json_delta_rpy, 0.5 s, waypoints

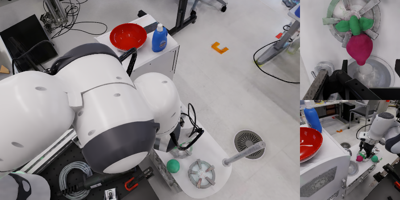R 555 11 122, 13 0 -99, -99 9 -13, 76. Camera 308 -209 1034, 25 41 -88, 85 -52 0

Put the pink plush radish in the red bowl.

{"arm": {"position": {"x": 21.9, "y": -2.2, "z": -86.6}, "rotation": {"roll": 1.1, "pitch": -1.6, "yaw": 0.7}, "grip": 0.86}}
